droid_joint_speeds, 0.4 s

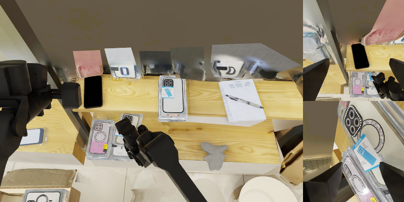R joints 40 160 71 52 2 97, 406 98 73, 63 48 -60, -54 -29 -79, 54. L joints 0 69 73 -44 1 1, 352 229 543, 77 -1 -64, -2 -100 0, 86. Camera -1 -49 1100, 49 2 -87, 2 -100 -1

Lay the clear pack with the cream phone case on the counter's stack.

[0.10, -0.04, -0.20, 0.16, 0.08, 0.06, 0.37, 0.00, 0.00, 0.00, 0.00, 0.00, 0.00, 0.00]
